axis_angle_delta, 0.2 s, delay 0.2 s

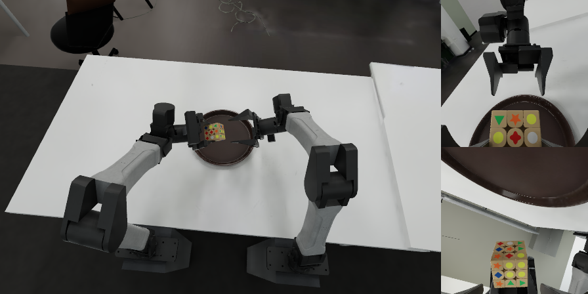R 381 -5 171, -4 91 -40, -92 -19 -34, 74. L 377 72 149, 36 -88 -31, -89 -23 -39, 52. Camera -22 20 820, 46 2 -89, 8 -100 2

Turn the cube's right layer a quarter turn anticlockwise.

right position: -0.4 0.3 -0.4; rotation: 0.07 -0.42 0.90 1.0
left position: -0.6 -0.4 -0.1; rotation: -0.28 0.56 -0.78 1.9; gripper: 1.2
